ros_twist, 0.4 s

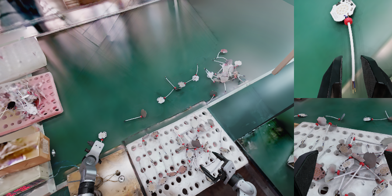R 168 -279 178, 89 36 -26, 38 -93 0, 82. L 424 208 39, 61 -16 -78, -60 -73 -32, 22. Camera 106 31 953, 51 -17 -84, -33 -95 0

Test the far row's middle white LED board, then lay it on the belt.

right_twist: {linear: {x: 0.000, y: 0.000, z: 0.000}, angular: {x: 0.00, y: 0.00, z: 0.00}}
right_gripper: {position: 0.082}
left_twist: {linear: {x: -0.086, y: -0.072, z: 0.046}, angular: {x: -0.48, y: -0.10, z: 0.30}}
left_gripper: {position: 0.022}
